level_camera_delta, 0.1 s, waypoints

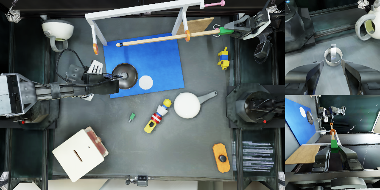R 277 644 269, -99 -1 -15, 0 -100 1, 20. L -269 777 118, -77 59 23, 30 2 95, 34. Camera 870, -1 100 6, 100 1 0

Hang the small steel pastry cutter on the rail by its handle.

R500500500500500499488 L489504502500498506502
